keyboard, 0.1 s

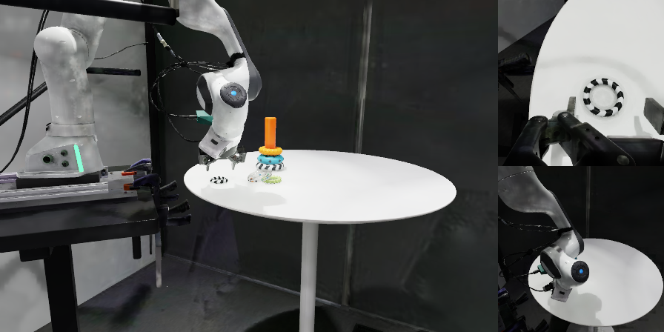R -92 290 1205, -16 70 69, 97 0 23, 78. Camera 345, 0 23 97, 100 0 0

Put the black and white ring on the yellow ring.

> f1 w1
